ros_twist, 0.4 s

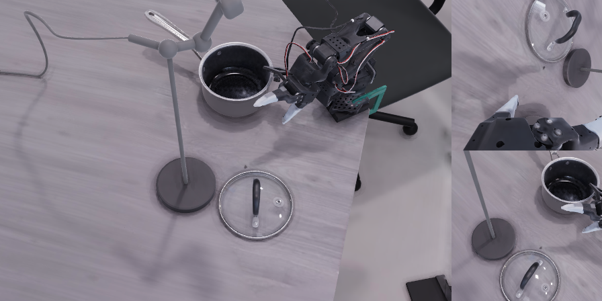R 154 28 73, 51 10 -85, 86 -2 51, 97. Camera 529 541 990, -23 -46 -86, -90 44 0

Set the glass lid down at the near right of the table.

twist: {linear: {x: 0.150, y: 0.126, z: 0.037}, angular: {x: 0.53, y: 0.25, z: -0.61}}
gripper: {position: 0.047}
